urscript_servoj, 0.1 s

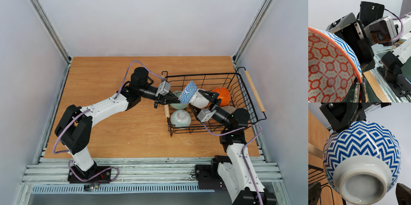R joints -5 42 19 31 -57 -58, 251 -185 279, 62 78 8, 29 -32 90, 83. L joints -40 100 72 19 68 11, 238 -106 289, -32 -95 -7, -95 32 -2, 3. Camera -151 2 941, 51 -1 -86, -1 -100 1
servoj([-0.0793, 0.7278, 0.3346, 0.5423, -0.9877, -1.0099]) # right
rq_move(25) # right
servoj([-0.7018, 1.7512, 1.2515, 0.3293, 1.1784, 0.1870]) # left
rq_move(247) # left

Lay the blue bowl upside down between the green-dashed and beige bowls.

servoj([-0.0736, 0.7293, 0.3382, 0.5585, -0.9819, -1.0089]) # right
rq_move(59) # right
rq_move(255) # left
